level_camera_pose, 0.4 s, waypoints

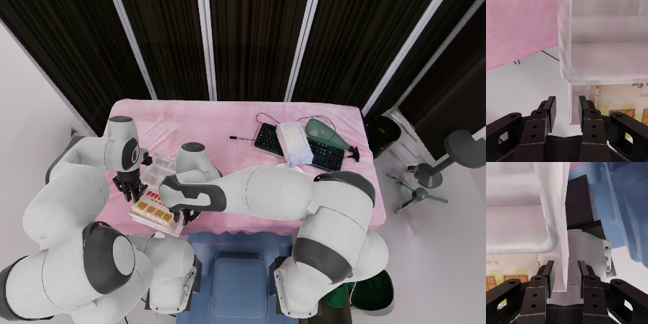R -204 946 271, -22 88 -41, 91 4 -40, 25. L -395 939 349, -11 88 -45, 94 -5 -32, 25. Camera 1159, 2 88 48, 100 -2 0
R449736318478588459591504460025 L401735337489588455594495468025

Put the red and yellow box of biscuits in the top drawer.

R447742318485597479592506460025 L403742335496596473594494467025
